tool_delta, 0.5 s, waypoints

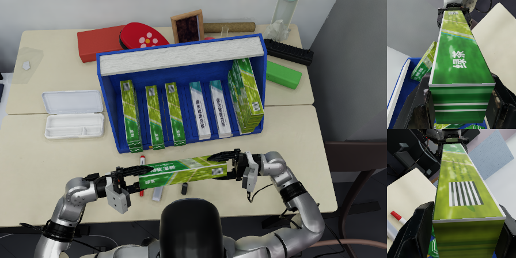R 58 789 240, -99 -7 -12, -2 -78 62, 46. L -97 769 210, 94 17 28, 3 79 -61, 36. Camera 1035, 1 91 40, 100 -1 0

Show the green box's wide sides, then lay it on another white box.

R500499502501500499478 L499501501500500500525
